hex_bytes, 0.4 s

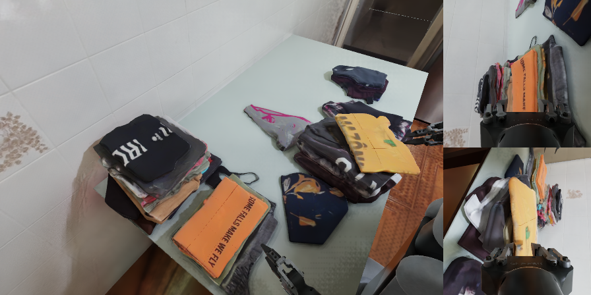R 651 603 573, -93 37 5, -37 -93 2, 33. L 113 619 197, -51 33 79, 29 93 -21, 59. Camera 755, 0 75 66, 100 0 0

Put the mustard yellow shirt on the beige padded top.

7FB7DA63C7FB8047FCAAE800800800800800800697
